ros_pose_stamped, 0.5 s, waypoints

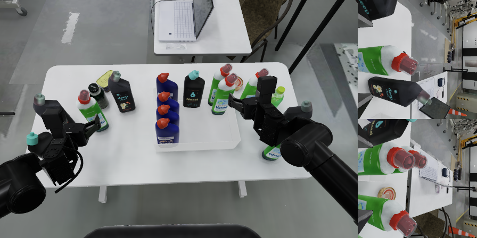R 591 -263 207, 88 12 -47, 13 -99 0, 93. L 507 295 203, 90 3 -43, 3 -100 1, 97. Camera 146 -7 851, 47 -3 -88, -2 -100 2
right_pose: {position: {x: 0.5910, y: -0.2631, z: 0.2073}, orientation: {x: -0.855, y: -0.056, z: -0.514, w: 0.036}}
right_gripper: {position: 0.0926}
left_pose: {position: {x: 0.5070, y: 0.2952, z: 0.2030}, orientation: {x: -0.844, y: -0.015, z: -0.536, w: 0.005}}
left_gripper: {position: 0.0968}

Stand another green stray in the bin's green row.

right_pose: {position: {x: 0.6091, y: -0.3437, z: 0.2121}, orientation: {x: -0.872, y: -0.094, z: -0.478, w: 0.052}}
right_gripper: {position: 0.0932}
left_gripper: {position: 0.0961}
